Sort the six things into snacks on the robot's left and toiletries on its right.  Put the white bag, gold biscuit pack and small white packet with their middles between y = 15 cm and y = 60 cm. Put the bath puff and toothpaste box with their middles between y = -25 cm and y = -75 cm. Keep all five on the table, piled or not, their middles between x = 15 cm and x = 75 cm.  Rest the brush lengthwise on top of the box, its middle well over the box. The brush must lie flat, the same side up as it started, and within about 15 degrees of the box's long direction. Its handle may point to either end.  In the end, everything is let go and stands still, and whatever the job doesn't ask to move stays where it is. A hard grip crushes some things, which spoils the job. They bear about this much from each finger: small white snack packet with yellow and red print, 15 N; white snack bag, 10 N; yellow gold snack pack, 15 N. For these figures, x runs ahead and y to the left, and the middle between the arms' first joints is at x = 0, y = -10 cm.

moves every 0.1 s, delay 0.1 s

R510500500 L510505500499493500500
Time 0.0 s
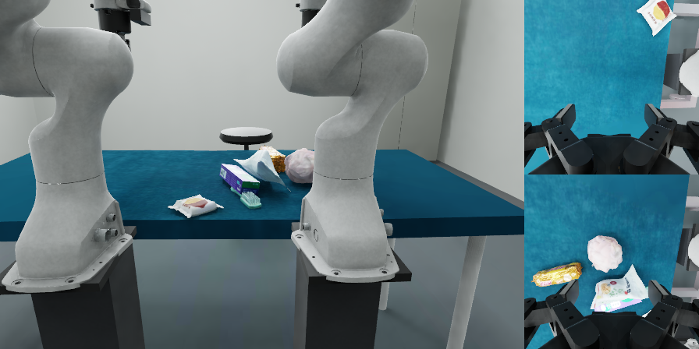C518 R533510491498600501504501400085e541426372 L408511482498600497504497400085e415426365

R520500501 L520509501499487501500
R530500501 L533515501498479501500
R537500502 L541521502498475501500
R529500501 L544525502497473501500
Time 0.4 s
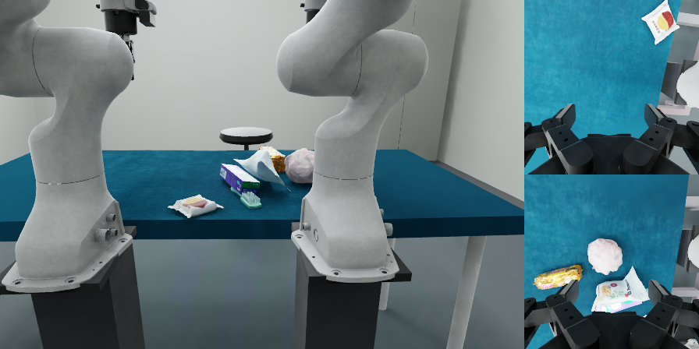C518 R537510492498600501503501400085e541426372 L413512482498600496517497401085e416425366

R519500501 L543526502497471501500
R510501501 L543526503497471500500
R506501501 L542526503497470500500
R506501501 L542526503497470500500
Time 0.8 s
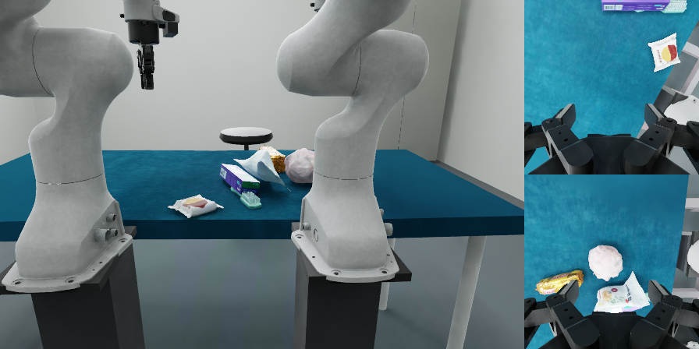C518 R541510492497600502502502400085e541426372 L426518483499600494542495410085e419424370

R505501501 L542525503497470500500
R504501501 L542524504497470500500
R503501501 L542523505497470499500
L542523506497470499500
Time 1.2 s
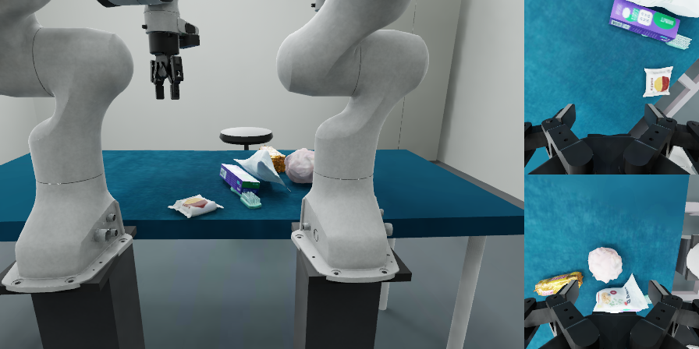C518 R542510492498600501504501400085e541426372 L439524483501600491566493425085e421422376

L543522507497470499500
L543522507497470499500
L544522506496470498500
L544523506496470498500
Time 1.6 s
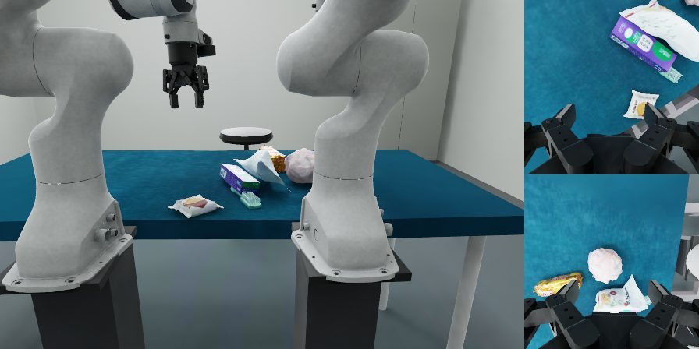C518 R543510492498600501504501400085e541426373 L451530484504599490585492447085e423421382

L544523506496470498500
L544523507497470498500
L545523507497470497500
L545523506497470497500
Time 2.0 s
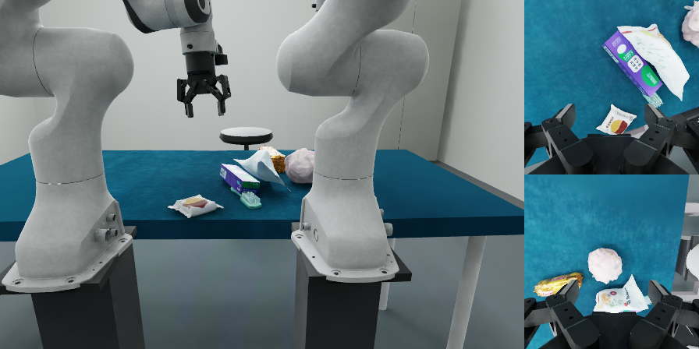C518 R543510492498600501504501400085e541426373 L463536485508599490596490474085e425420389

L546523506497470497500
L546523505497470497500
L545523505497470496500
L534518504497478497500
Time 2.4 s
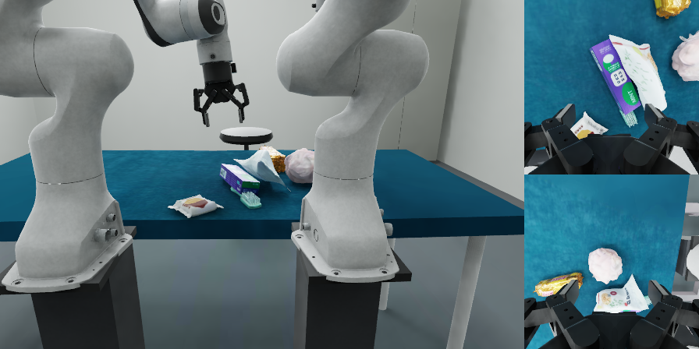C518 R543510492498600501504501400085e541426373 L476541486512599493599488502085e426419397

L530516504497480497500
L527514505497482497500
L526513505498482497500
L523512504498485497500
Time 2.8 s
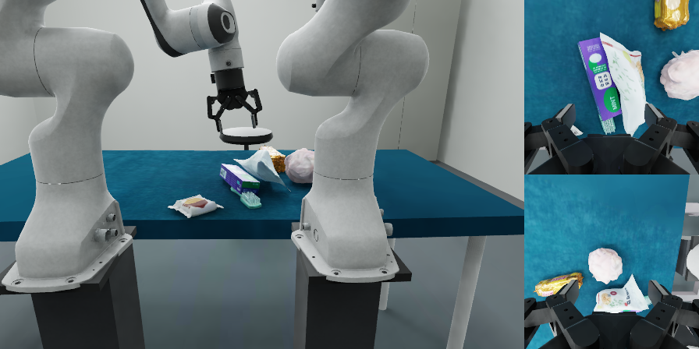C518 R543510492498600501504501400085e541426373 L484545487516599494597486521085e427419403

L520511503498488498500
L517510503498489498500
L514509503499491499500
L513509503499492499500
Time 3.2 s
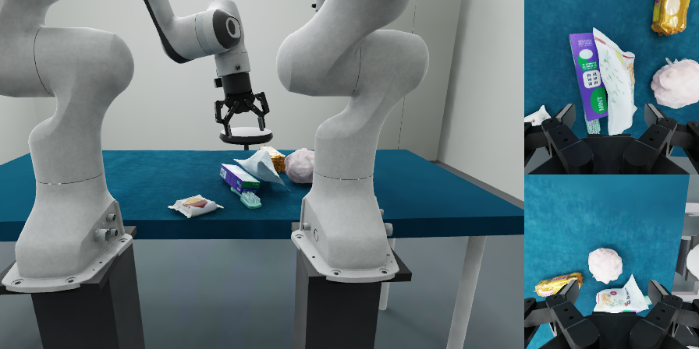C518 R543510492498600501504501400085e541426373 L489547487519598495593484533085e427420408

L512508503499492500500
L512508503499492500500
L511508503499493500500
L508507503499495500500
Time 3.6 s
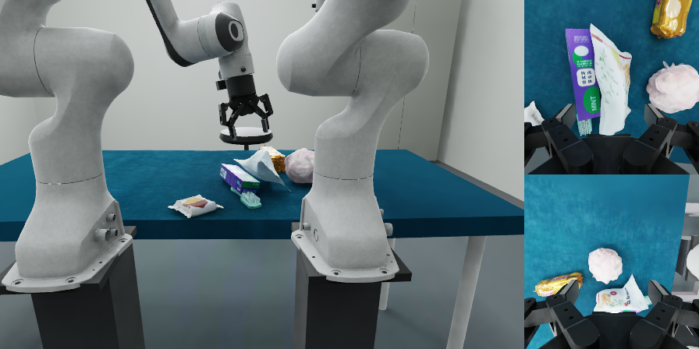C518 R543510492499600501504501400085e541426373 L492549487520598496591484539085e427420410

L506506503499497500500
L504504502
L503504502
L502503502
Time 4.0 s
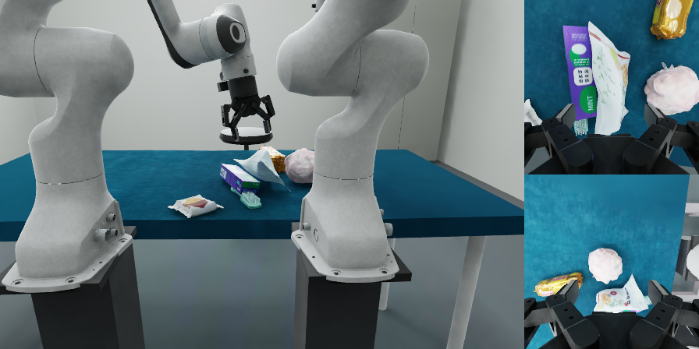C518 R543510492499600501504501400085e541426373 L493549487520598496590484541085e427420412

L502503502
L502503502
L502503501
L501502501
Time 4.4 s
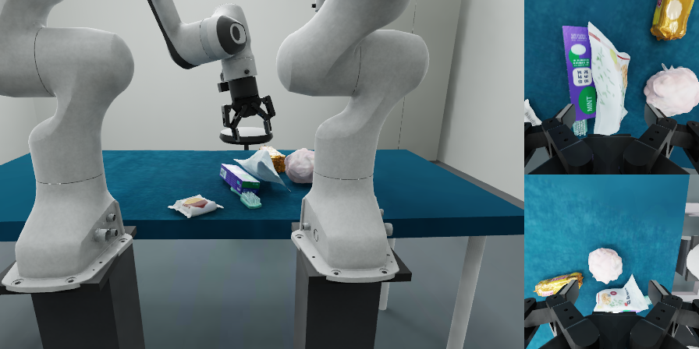C518 R543510492499600501504501400085e541426373 L494550488520598496589484542085e427420413

hold
hold
hold
hold
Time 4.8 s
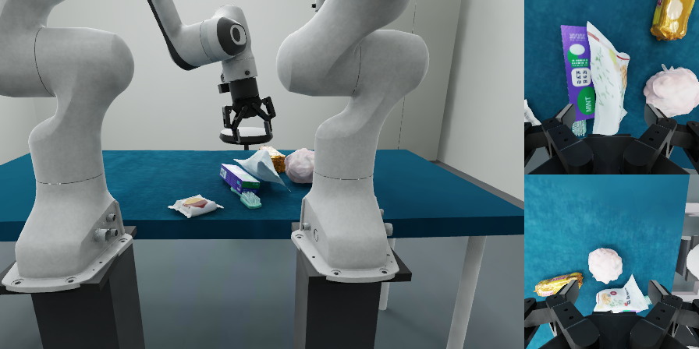C518 R543510492499600501504501400085e541426373 L494551488520598496589484542085e427421414

hold
L499506498502500500500
L498512497
L499522495
L500531494
L502535494
